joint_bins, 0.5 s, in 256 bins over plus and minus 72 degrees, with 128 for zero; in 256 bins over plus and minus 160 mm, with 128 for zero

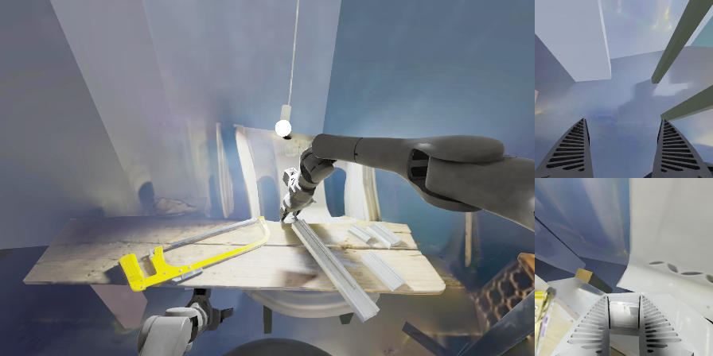R joints 30 -20 -97 -55 106 -52 -19, 678 -67 -14, 35 15 -93, 41 -91 1, 49. L joints 68 0 1 -103 0 55 -1, 431 216 -248, 51 -3 -86, -2 -100 2, 119. Base. Camera 38 23 592, 84 -1 -55, -1 -100 0

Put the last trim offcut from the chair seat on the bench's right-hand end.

128 128 128 129 128 128 129 94 128 128 128 128 128 128 128 253 128 128 128
